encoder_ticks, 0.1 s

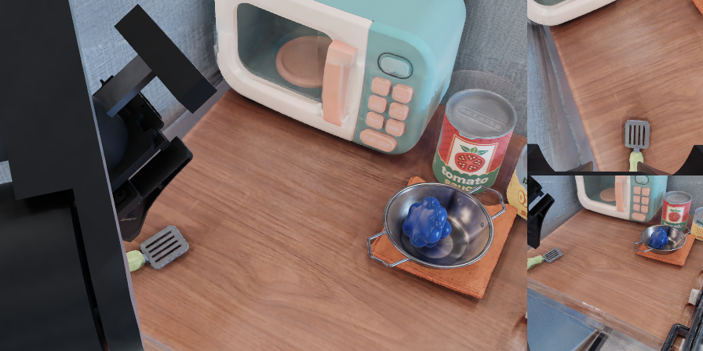R joints 47 94 60 -40 25 67, 245 217 53, 47 -10 -88, -37 -92 -9, 48. Camera -38 -114 587, 55 34 -76, 53 -85 0
2587,3119,2732,1588,2328,2815,48

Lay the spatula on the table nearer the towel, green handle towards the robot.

2620,3117,2771,1468,2341,2900,48
